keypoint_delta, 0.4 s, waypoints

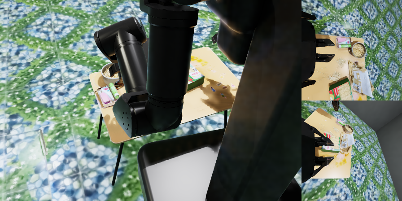R 273 650 988, -63 70 34, 72 38 58, 37. L -93 690 797, -21 90 39, 94 8 33, 28. Camera 835, 0 71 70, 100 0 0

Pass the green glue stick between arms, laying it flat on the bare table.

R489526433476461411447494395 L443572605507525392520518388
